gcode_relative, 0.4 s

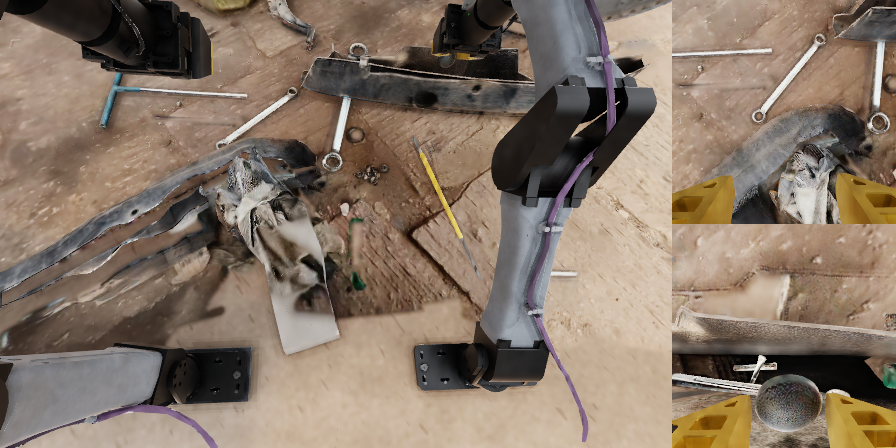R 577 -247 129, 42 7 -91, -6 -99 -11, 34. L 381 185 293, 53 -7 -85, -12 -99 1, 49. Camera 59 4 584, 33 -3 -94, -3 -100 2

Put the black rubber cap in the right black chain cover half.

T1 G91 G1 X5.5 Y-0.9 Z-13.2 A0.0 B0.1 C0.0 S29.3
T2 G91 G1 X0.0 Y0.0 Z0.0 A0.0 B0.0 C0.0 S49.3
